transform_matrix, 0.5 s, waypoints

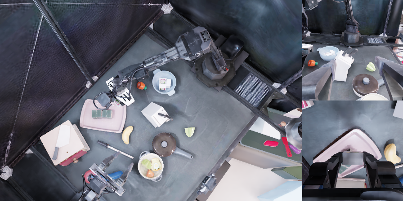R 231 -8 98, 3 28 -96, -99 13 1, 36. L 7 173 281, 2 -100 -1, -100 -2 9, 59. Camera -121 151 1301, 19 -21 -96, -75 -66 -1
right matrix: -0.127 -0.992 0.029 0.231 -0.950 0.130 0.284 -0.008 -0.285 0.008 -0.958 0.098; gripper: 0.036
left matrix: 0.088 -0.996 0.022 0.007 -0.004 -0.022 -1.000 0.173 0.996 0.088 -0.006 0.281; gripper: 0.059

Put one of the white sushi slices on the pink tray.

right matrix: -0.345 -0.898 0.273 0.295 -0.690 0.440 0.575 0.139 -0.636 0.009 -0.771 0.081; gripper: 0.018
left matrix: 0.088 -0.996 0.023 0.007 -0.002 -0.023 -1.000 0.173 0.996 0.088 -0.004 0.281
